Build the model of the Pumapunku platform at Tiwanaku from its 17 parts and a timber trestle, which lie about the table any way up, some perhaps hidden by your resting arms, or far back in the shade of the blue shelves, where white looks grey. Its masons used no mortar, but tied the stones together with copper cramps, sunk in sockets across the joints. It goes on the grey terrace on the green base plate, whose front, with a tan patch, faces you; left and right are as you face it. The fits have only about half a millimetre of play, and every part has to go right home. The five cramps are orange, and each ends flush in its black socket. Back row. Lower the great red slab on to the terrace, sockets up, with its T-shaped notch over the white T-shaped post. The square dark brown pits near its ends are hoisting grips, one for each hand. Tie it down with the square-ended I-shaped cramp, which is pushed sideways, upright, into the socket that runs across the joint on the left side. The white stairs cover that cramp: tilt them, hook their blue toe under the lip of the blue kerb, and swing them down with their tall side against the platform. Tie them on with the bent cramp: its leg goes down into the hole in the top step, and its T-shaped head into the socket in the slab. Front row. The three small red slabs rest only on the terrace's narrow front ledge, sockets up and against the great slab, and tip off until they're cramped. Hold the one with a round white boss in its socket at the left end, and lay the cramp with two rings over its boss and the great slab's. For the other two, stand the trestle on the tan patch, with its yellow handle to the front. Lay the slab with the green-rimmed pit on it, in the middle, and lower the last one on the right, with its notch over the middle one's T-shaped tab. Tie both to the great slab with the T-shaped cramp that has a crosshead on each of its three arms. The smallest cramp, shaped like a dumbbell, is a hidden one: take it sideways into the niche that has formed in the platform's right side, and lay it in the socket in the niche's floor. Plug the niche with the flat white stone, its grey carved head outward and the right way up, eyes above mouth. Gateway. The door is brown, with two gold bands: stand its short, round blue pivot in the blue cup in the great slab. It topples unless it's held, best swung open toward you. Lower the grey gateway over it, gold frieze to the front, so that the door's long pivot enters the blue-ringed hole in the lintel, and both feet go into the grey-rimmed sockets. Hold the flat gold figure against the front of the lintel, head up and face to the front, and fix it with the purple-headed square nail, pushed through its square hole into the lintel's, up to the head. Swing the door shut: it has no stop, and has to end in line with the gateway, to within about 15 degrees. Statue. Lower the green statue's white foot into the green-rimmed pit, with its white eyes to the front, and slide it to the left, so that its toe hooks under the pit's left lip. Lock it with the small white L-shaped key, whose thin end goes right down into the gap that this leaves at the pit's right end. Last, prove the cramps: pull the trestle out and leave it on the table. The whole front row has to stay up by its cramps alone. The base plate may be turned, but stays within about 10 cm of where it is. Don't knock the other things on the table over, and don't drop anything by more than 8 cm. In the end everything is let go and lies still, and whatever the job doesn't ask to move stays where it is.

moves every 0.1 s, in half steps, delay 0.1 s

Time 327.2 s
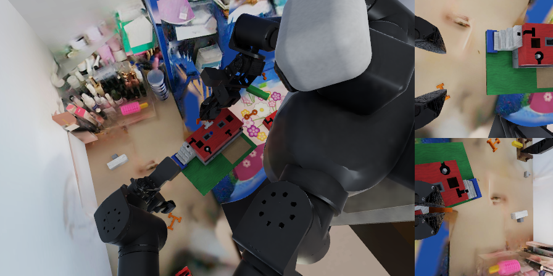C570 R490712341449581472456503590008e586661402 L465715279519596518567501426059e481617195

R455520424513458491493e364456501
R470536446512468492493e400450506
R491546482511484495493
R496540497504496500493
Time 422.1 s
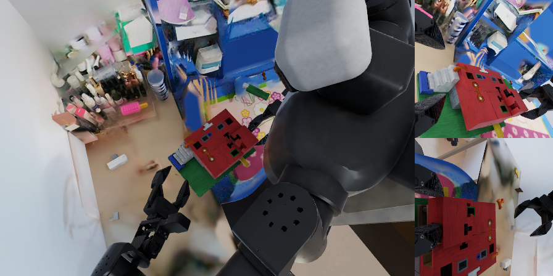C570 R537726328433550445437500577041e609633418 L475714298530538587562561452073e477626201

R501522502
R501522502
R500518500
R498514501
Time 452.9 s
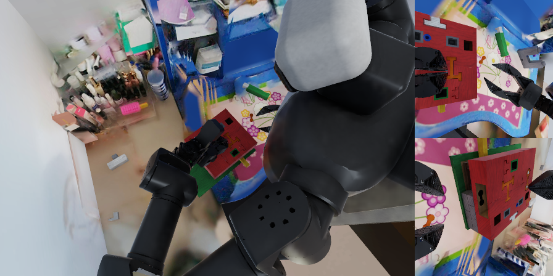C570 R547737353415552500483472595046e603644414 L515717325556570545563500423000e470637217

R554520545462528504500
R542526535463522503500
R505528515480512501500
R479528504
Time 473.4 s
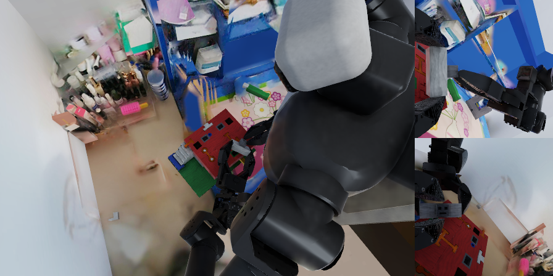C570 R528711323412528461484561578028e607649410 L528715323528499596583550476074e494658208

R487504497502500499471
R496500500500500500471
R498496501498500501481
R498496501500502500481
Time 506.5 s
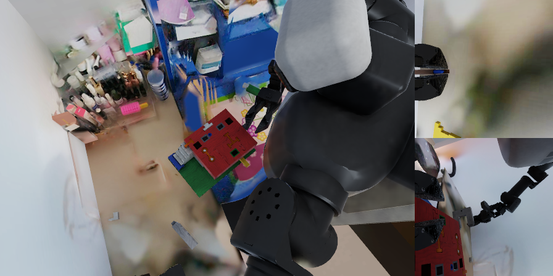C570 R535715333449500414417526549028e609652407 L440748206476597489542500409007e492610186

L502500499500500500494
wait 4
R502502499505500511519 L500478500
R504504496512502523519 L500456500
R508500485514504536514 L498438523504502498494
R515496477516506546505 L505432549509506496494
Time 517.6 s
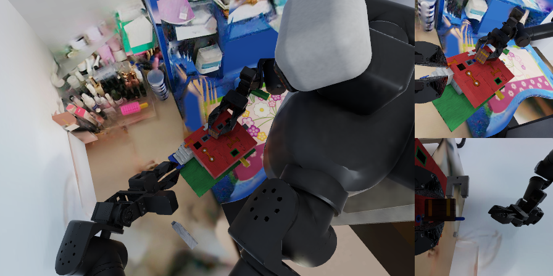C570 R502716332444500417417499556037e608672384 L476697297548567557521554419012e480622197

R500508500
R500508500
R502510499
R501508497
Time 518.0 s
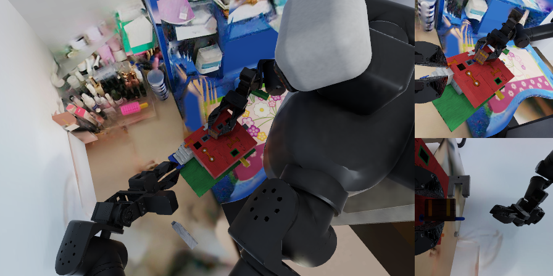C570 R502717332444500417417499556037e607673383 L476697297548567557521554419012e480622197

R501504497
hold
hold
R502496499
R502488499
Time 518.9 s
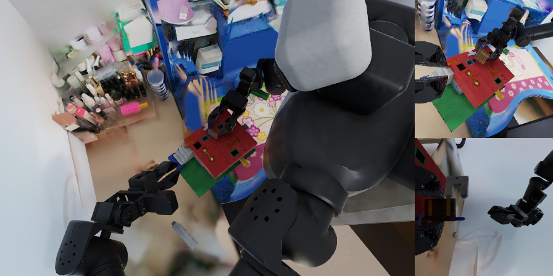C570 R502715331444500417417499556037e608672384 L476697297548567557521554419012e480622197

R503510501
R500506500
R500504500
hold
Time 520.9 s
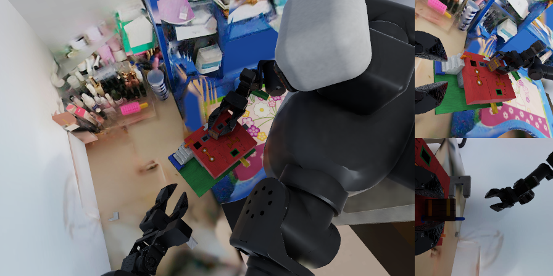C570 R502718332444500417417499556037e607673383 L478703280527557578569545443033e491605187

L526530418494444474500
L522530424494444474500
L527528424495442476500
L531528419495442476500e502480504
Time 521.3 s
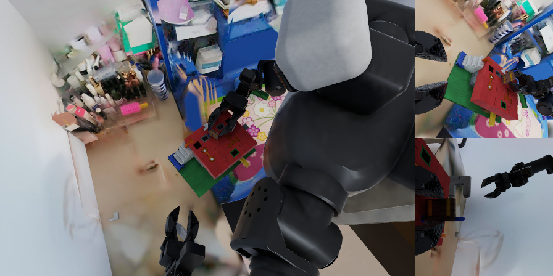C570 R502718332444500417417499556037e607673383 L481708265501555583592531478033e496598185

L539524413494442474500e497484504
L544518413495444476500
L541518417494442479500
L535518422494442479500
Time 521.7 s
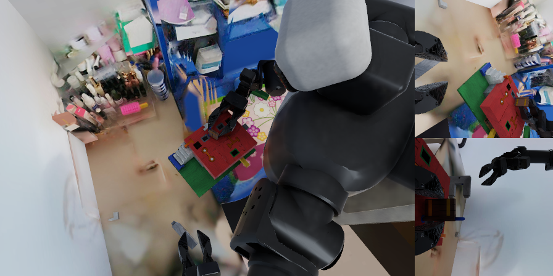C570 R502718332444500417417499556037e607673383 L486712248474559576597517520033e497596185

L530532440495442478500
L522546451495442478500
L518562478498450479500
L512574492499456480500
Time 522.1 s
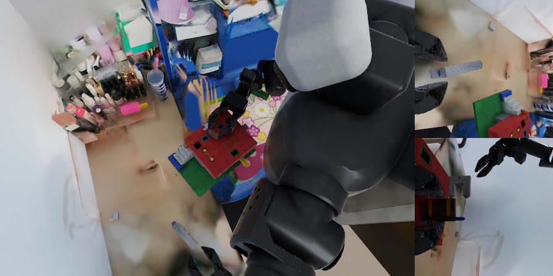C570 R502718332444500417417499556037e607673383 L489720236454567558581505558033e497602184

L500556513501478488500
L491538522500496496500
L486518512
L492504506
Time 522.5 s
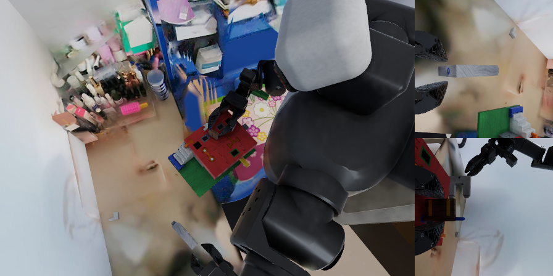C570 R502718332444500417417499556037e607673383 L489730238451571550572500570033e496612184

hold
hold
L487514509
L477530521
L473532527
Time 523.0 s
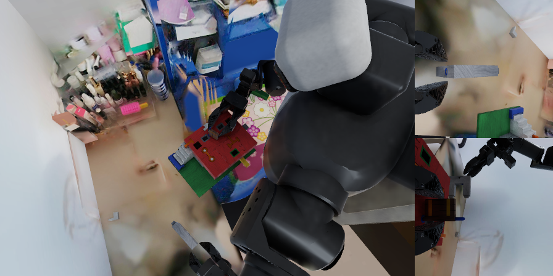C570 R502718332444500417417499556037e607673383 L488732239451572550572500570033e495613185

L475530526
L479524520
L483516515
L492508506501500502467
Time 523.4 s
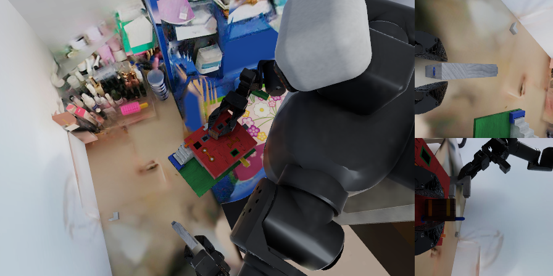C570 R502718332444500417417499556037e607673383 L484738244451571550572500570033e494618186

L496502502501500502467
L498500501500500500477
L499500498500500500478
L499500498500500500478
L499500498500500500478
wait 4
L500478500
L500454500
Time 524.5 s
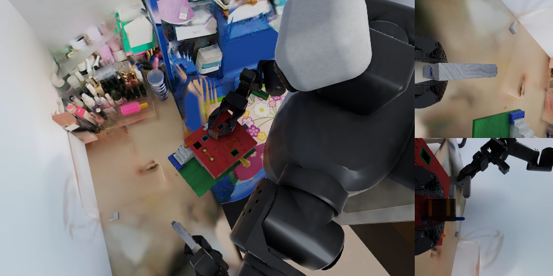C570 R502718332444500417417499556037e607673383 L483738244451571551572500569022e494618186

L499430516502510508490
L497418530503522519490
L496432545505534531490
L498452555506544539490
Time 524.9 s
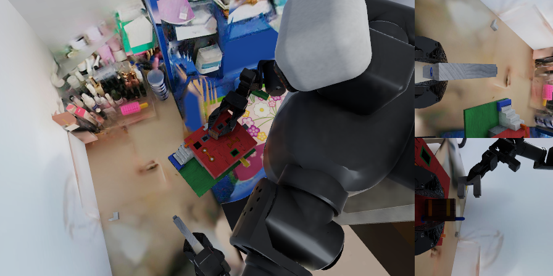C570 R502718332444500417417499556037e607673383 L484724248451565558580507560022e495609184

L502464557507546541490
L502466557507544541490
L505466558510544542490
L505464558511544544490
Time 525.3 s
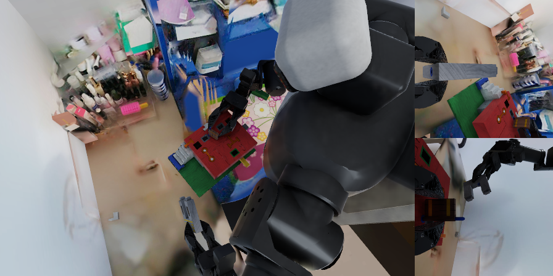C570 R502718332444500417417499556037e607673383 L486716260458548577590530531022e495610185

L505466558511544544490
L503466559511544544490
L500466558510542546490
L499466556510540546490
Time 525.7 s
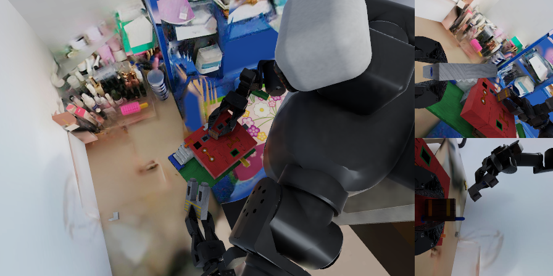C570 R502718332444500417417499556037e607673383 L488709271474531592582557504022e493613186

L501466555512540546490
L504466556513542547490
L507468555513542547490
L506468553513540547490
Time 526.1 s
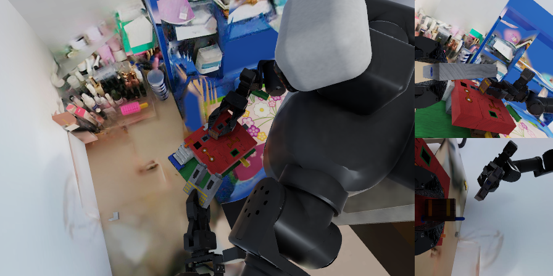C570 R502718332444500417417499556037e607673383 L491703282496518598557581487022e491614187

L507470550514540546490
L510468551514542546490
L512470550514542546490
L512466550517540547490
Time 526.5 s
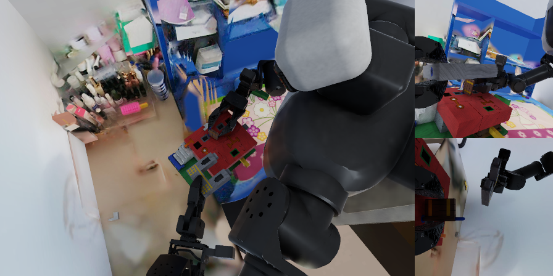C570 R502718332444500417417499556037e607673383 L494699291522514597521596482022e489617189

L515466553516540546490
L513466552517540547490
L512462555518542549490
L513460556518540549490
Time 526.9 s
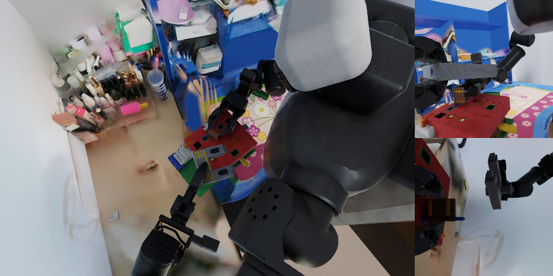C570 R502718332444500417417499556037e607673383 L497694300545516588482598491022e485619192

L511458557518538549490
L512460555518538549490
L513462556521538550490
L514464555521538550490e479530529
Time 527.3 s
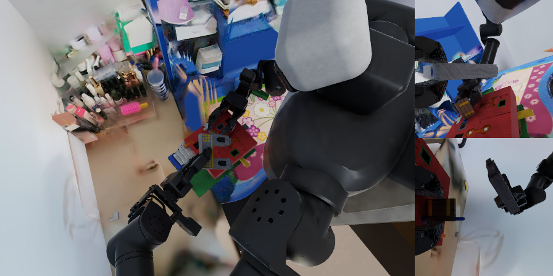C570 R502718332444500417417499556037e607673383 L499688310561527575448585511022e480622197

L518468554521538550490e479532533
L516468555522536549490
L519476551520538548490
L518482549520538548490
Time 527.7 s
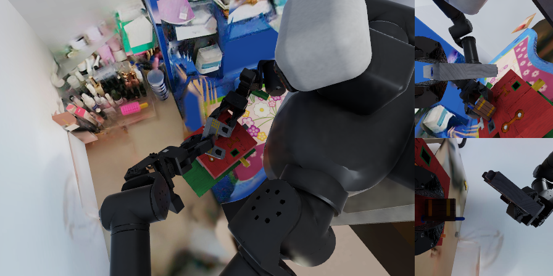C570 R502718332444500417417499556037e607673383 L502684320566542562428558538022e475627204

L518488549520538548490
L516494546520538548490
L513496547517538547490
L511500548515538548490
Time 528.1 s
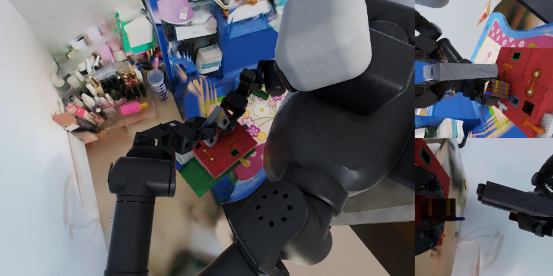C570 R502718332444500417417499556037e607673383 L503684329562559551426524563022e469631214

L511518539514530538490
L512536528509522527490
L510544511502512513490
L509538504
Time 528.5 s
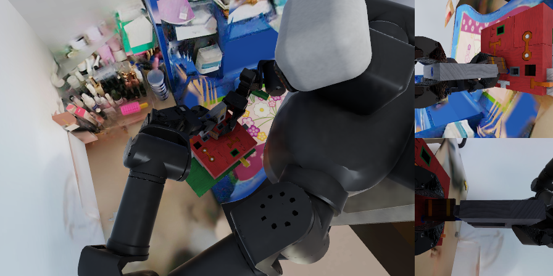C570 R502718332444500417417499556037e607673383 L503689336554571545436500577022e465634223

L504526500e509518500
L506508499e506512499
L505496502
L503496501
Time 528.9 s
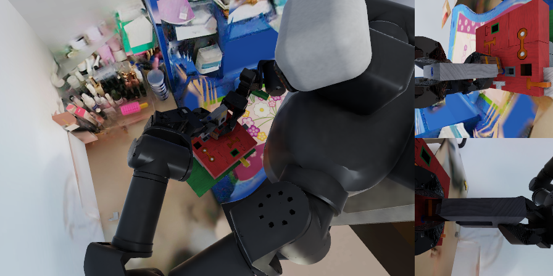C570 R502718332444500417417499556037e607673383 L504694337555571544436501577022e466636224

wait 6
L500510500
L500518500502502499490
L502526499
L502528499
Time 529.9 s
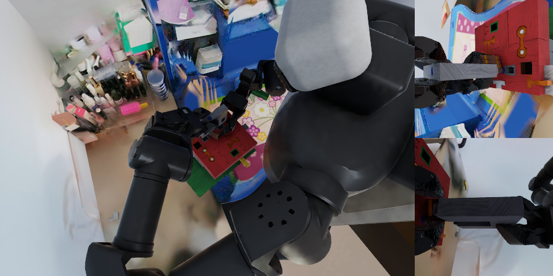C570 R502718332444500417417499556037e607673383 L504695337555570545437499578022e467637224

L502528499
L500526500
L500526500
L501522502
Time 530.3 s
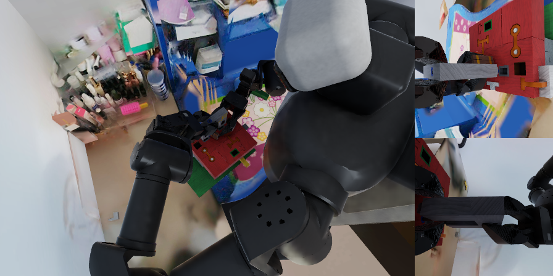C570 R502718332444500417417499556037e607673383 L504700337555570544438500578022e467639225

L502518504
L503512505
L502508504
L501504502
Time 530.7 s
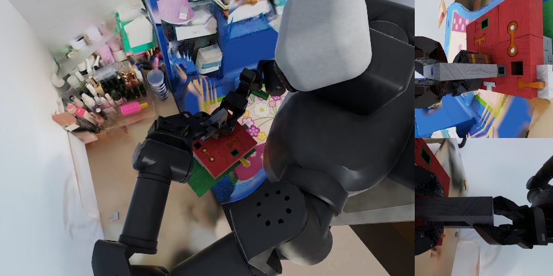C570 R502718332444500417417499556037e607673383 L505703337556570544438500578022e468640225

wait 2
L500504500
R498500501497500499490 L500506500
L500504500
hold
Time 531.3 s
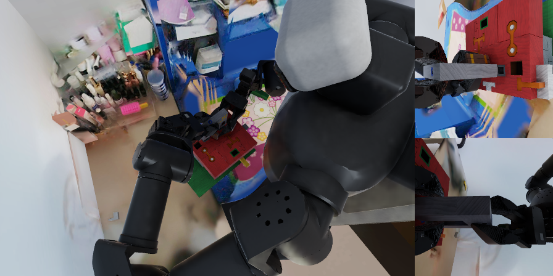C570 R502717332444500417417500556037e607673383 L505703338555570544437500578022e468641226

hold
hold
R500502500
R501502497
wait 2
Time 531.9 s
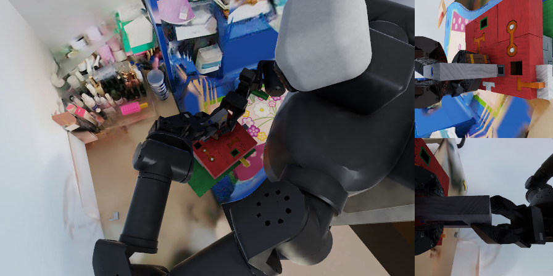C570 R502717332444499417417500556037e606673383 L505703338555570544437500578022e468641226

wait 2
L500504500
L500508500
L499508498
L499506498
L500506500
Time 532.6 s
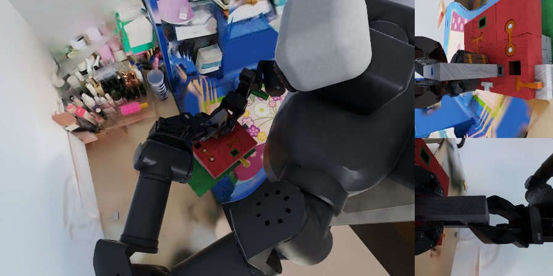C570 R502717332444499417417500556037e606673383 L505705338556570544437500578022e468641226

L500508500
L500506500
L500506500
L500506500
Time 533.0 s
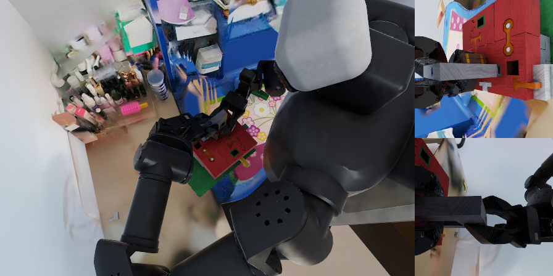C570 R502717332444499417417500556037e606673383 L505706338555570544437500578022e468642226

L502506499
L500506500
L500506500
L500504500
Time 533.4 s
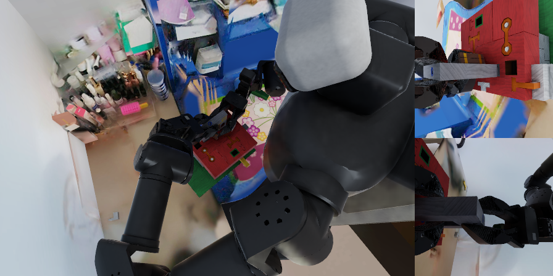C570 R502717332444499417417500556037e606673383 L505707338555570545437500578022e468642226

hold
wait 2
L500506500
L500510500
L500508500
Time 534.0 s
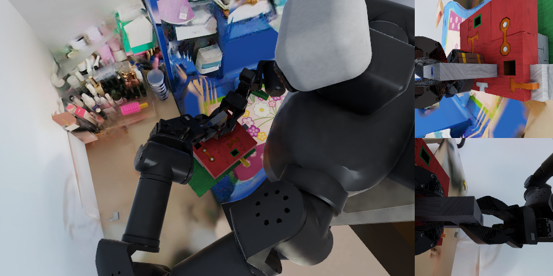C570 R502718332444499417417500556037e606673383 L505708338555570544437500578022e468642226

L500508500
hold
hold
hold
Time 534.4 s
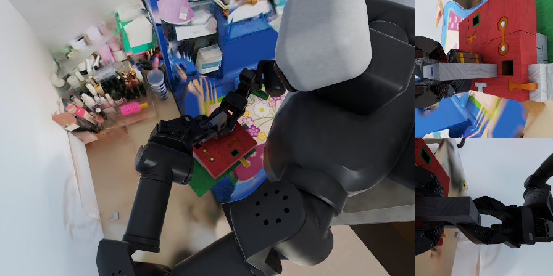C570 R502718332444500417417500556037e606673383 L505709338556570544438500578022e469643226

hold
R500500500500500500514 L500502500500500500514
R500500500500500500511 L500502500500500500508
R500500500500500500509 L500502500500498500506
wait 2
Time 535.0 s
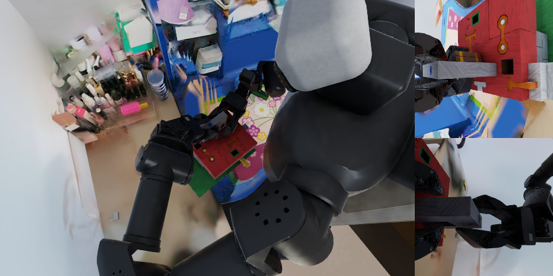C570 R502718331444500417417501556046e606673383 L505709338555570545437500578029e469643226

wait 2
R509498513 L492488493
R516498523 L485478488
R530502541 L470466481
R539504554 L463456476
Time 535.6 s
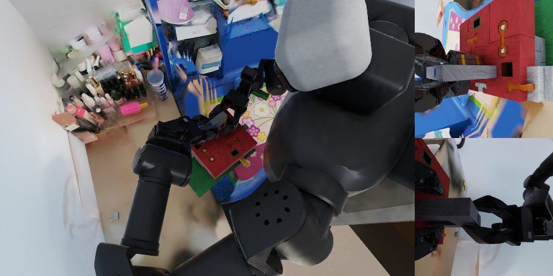C570 R504717334444499417417500556047e608672384 L503707336556570545437501578029e469641224

R543506563 L465460480
R543506563 L474470484
R535506552 L487484493
R528506542 L496494500
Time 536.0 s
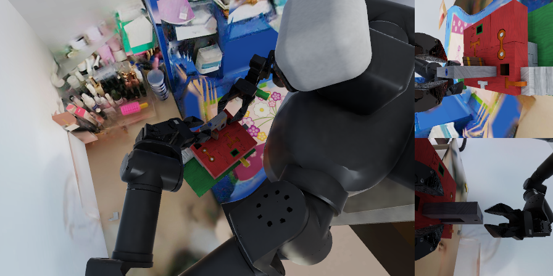C570 R512717346444499417417500556047e611670387 L498700332555570545437500577029e468636220

R515502521
R506502508
hold
hold
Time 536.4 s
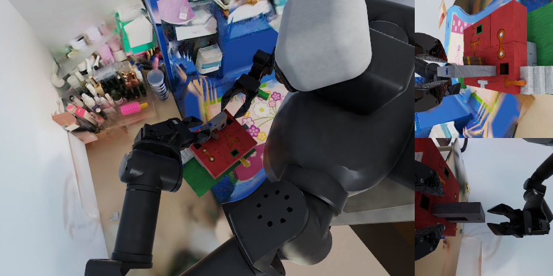C570 R515718350444499417417500556047e612669388 L497700331555570545437500577029e468636219

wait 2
L478500505499494489510
L454502507500488478510
L416510511501476466508
L398514511500468455500
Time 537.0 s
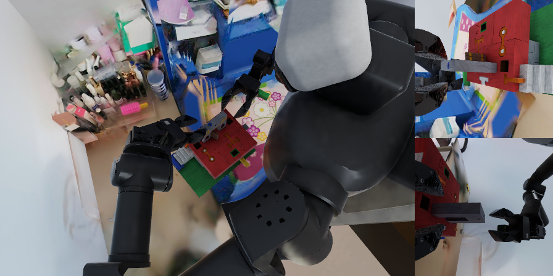C570 R515718350444499417417500556047e612669388 L492699333561563549433507574037e469637220

L389516502503462452500
L395512497509460451500
L406516482511460450500
L418520474511460452500
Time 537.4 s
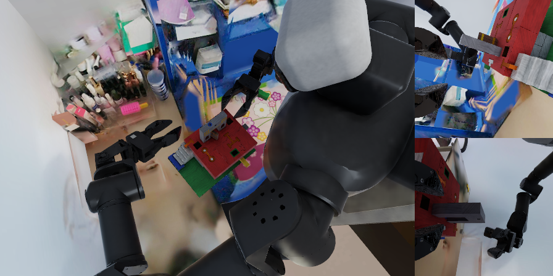C570 R515718350444499417417500556047e612668388 L471699333564536568423531557039e471643221

L432526467512458453500
L444526461515458454500
L458528452517458453500
L465530448516458452500
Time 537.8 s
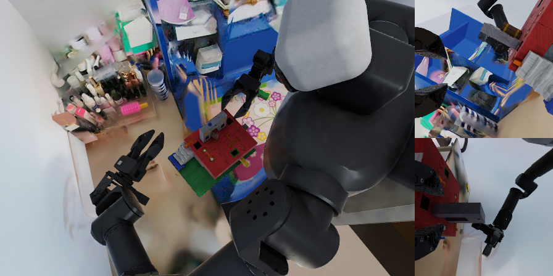C570 R515718350444499417417500556047e612668388 L457701327548506588424552538039e477651219

L475532446517458453500
L482528446518458455500
L490526445519460457500
L492522444519460457500
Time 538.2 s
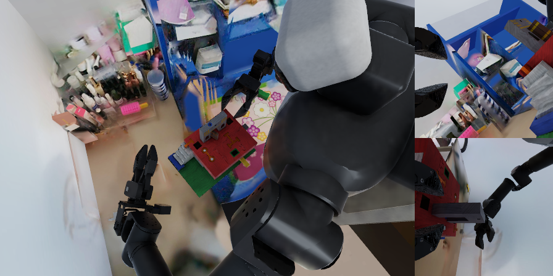C570 R515718350444499417417500556047e612668388 L451705316516481597435572525039e487657214

L493520441520458456500
L494516440523456457500
L498516438523456457500
L497514437524458459500
